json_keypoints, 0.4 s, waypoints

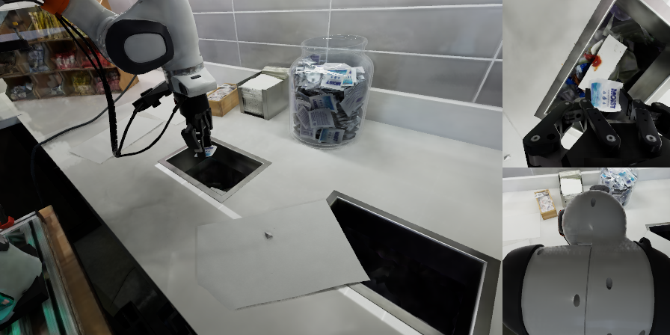R 490 -74 57, -2 -2 -100, 82 57 -2, 45. Camera 224 -575 404, 51 61 -61, 71 -70 -11
{"arm": {"points": [492.4, -71.8, 176.7, 463.5, -92.6, 57.6, 517.1, -55.2, 56.0]}}

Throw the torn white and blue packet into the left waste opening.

{"arm": {"points": [501.6, -64.1, 166.3, 467.3, -88.1, 46.3, 534.7, -39.2, 46.2]}}
